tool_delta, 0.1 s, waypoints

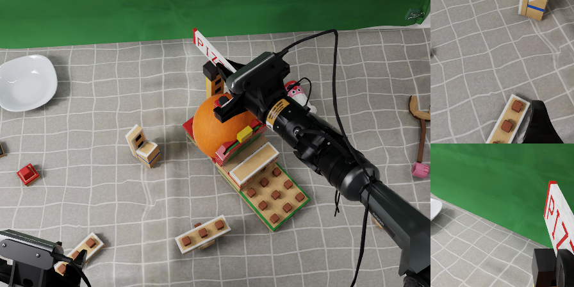R 17 731 438, -61 27 75, 77 0 63, 6. L -218 756 133, 19 71 68, 96 1 -28, 34. Camera 929, 0 92 38, 100 0 0

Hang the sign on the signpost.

R499500500500499500518 L500500500499500500499
